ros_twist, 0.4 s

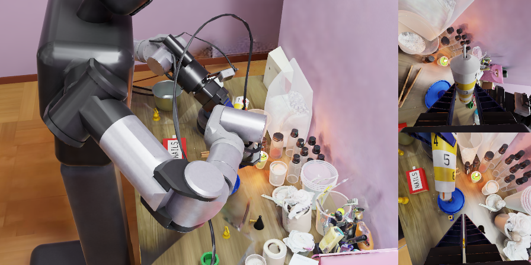R 344 -84 145, 15 46 -88, 95 -31 0, 6. L 366 49 188, 68 -51 -53, 20 -57 80, 40. Camera 104 -983 1110, 11 73 -67, 99 -14 0

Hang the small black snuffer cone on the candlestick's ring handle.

right_twist: {linear: {x: 0.014, y: -0.061, z: -0.054}, angular: {x: -0.05, y: -0.24, z: 0.03}}
right_gripper: {position: 0.005}
left_twist: {linear: {x: -0.011, y: -0.010, z: 0.026}, angular: {x: 0.39, y: -0.44, z: -0.34}}
left_gripper: {position: 0.000}
